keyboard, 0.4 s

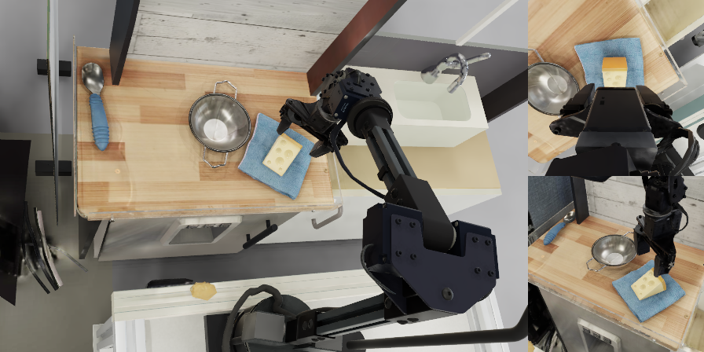R 280 611 304, 1 100 0, 87 -1 -49, 52. Camera 700, 32 88 34, 94 -34 0

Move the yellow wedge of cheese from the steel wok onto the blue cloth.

-
